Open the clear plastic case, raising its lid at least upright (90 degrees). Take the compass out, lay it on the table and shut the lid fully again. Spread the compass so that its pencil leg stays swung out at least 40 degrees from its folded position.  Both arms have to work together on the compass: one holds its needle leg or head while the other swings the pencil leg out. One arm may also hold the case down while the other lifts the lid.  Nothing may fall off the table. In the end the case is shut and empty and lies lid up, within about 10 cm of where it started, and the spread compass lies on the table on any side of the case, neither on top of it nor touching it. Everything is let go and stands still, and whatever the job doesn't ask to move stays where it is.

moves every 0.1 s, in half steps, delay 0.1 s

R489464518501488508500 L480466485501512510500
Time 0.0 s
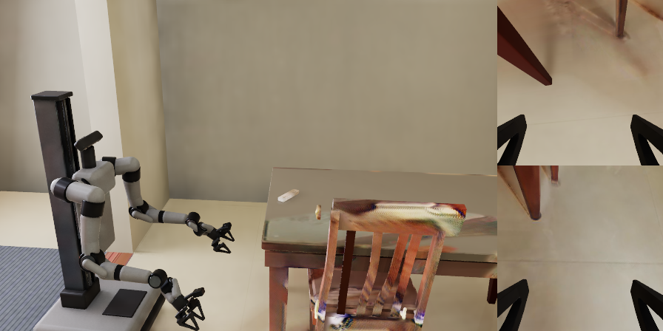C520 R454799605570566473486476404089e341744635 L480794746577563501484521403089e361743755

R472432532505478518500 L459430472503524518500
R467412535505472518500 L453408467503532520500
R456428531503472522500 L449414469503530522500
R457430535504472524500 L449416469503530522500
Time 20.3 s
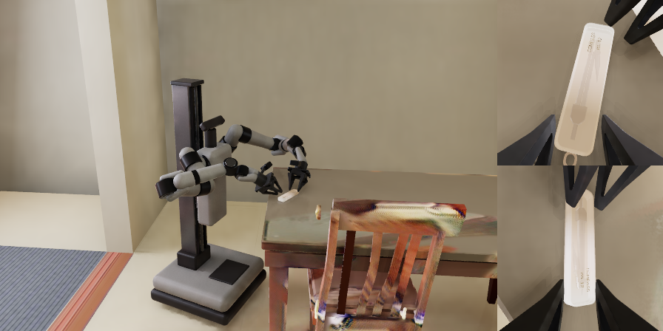C520 R537698703576562519561440449027e415680674 L553702716469571437410500544037e539681827

hold
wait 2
L500498500511500512506
L502496499521500528500
L502494499526500534500
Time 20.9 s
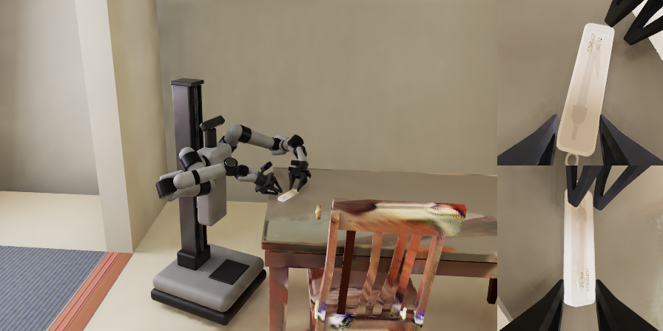C520 R537698703577562519561440449027e415680674 L554701716465572440410493544035e539679825

L498492496525500532500
L497494495527502531500
L497494495527502531500
L495494496515500517500
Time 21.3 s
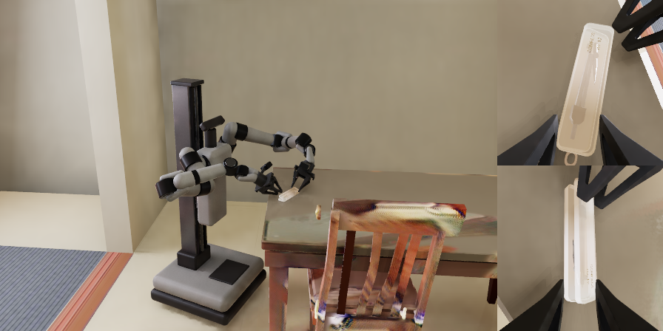C520 R537698703577562519561440449027e415680674 L555700716446571455416461539035e540671814

L495496496505500504500
L494498496
L496500497
L495500498
L495500498
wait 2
R506502495500498500500
R514506488500496500500
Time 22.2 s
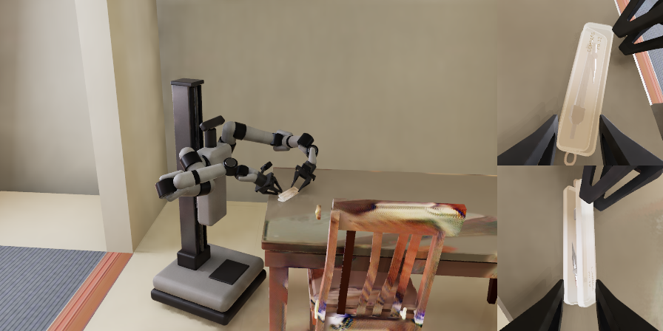C520 R537698703577561519561439449027e416680674 L554700716444571456417459538035e540669811

R518508486499494503500
R517504485
R510502493 Le496486502
R504502498 Le496486502
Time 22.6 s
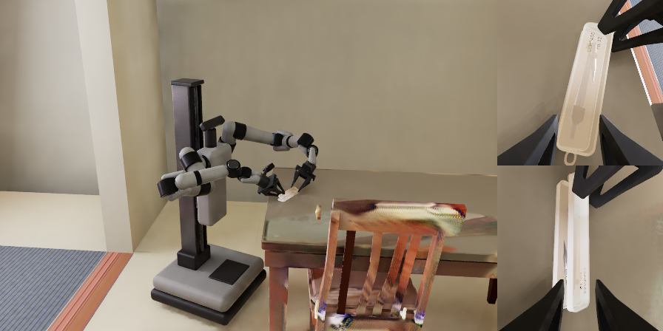C520 R539699700576562521563439451027e417679673 L554700716444571457417459538035e540669811

L505500502500500500517
L505500502498500501517
L503500501498500501510
hold
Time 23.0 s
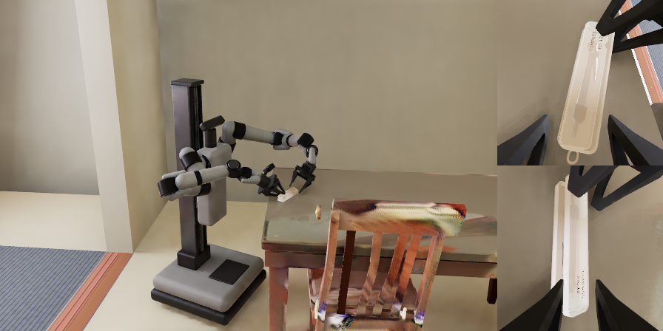C520 R540699700576562521563440451027e418679673 L554700715445571457417459538050e540667811

hold
hold
R504494498500500500494 L513496516
R504488495500500500494 L524496528
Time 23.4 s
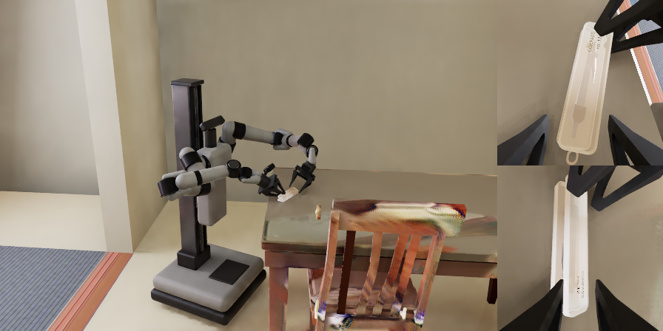C520 R540699700575562521563440451026e418679673 L554700716444571457418459539050e540667811

R506486495503500501492 L530496536499498498500
R507484496 L528494533
R506486499507498510500 L517492525489504488493e492484538
R504490503514498518500 L506492515480508479493e492492549
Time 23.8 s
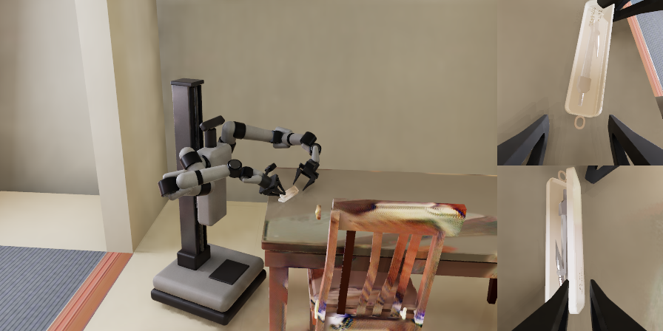C520 R541699699574564522565443449017e419678673 L559699722445571455417461540049e539666816

R504484500515500520500 L503492514477508473489
R504484500515500520500 L502496513476510474493
R504486500513500520500 L505502513476510476489
R504486500513500520500 L504502512477510478492
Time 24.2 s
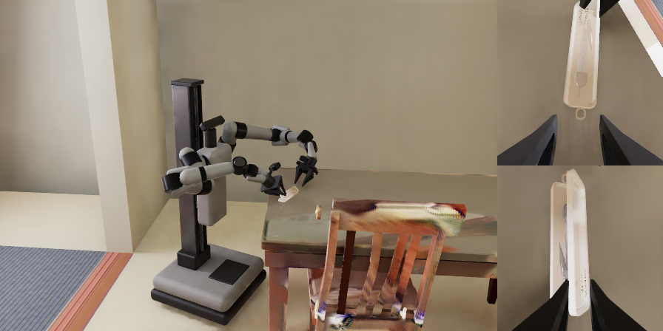C520 R541699699563571531572460444017e424673672 L559698724455572447416484551034e537666826

R506486499515500520495 L501502506485514483485
R509486495515500520495 L499504503489518488490
R509486495515500520500 L497504499495512491495
R508488498514500522500 L499506498
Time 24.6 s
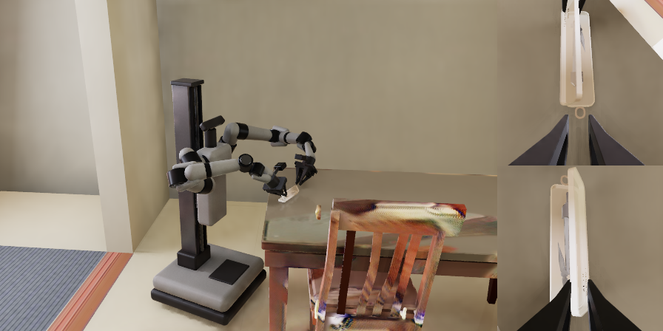C520 R542699698552575540577479440013e429667672 L559697724456570444420499561016e536669831

R508488498514500522500 L499504498
R510486497513500520500 L497504495
R508486498515500520500 L495506496
R507486501515500520500 L495506496
